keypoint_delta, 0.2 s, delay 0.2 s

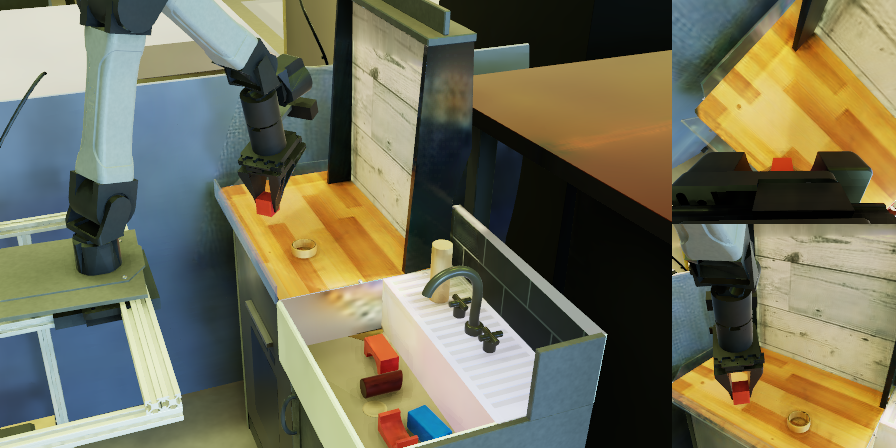R -117 626 1220, 12 96 25, 91 0 -42, 26. Camera 761, 0 48 88, 100 0 0

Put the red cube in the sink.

R516460456538498496489498513
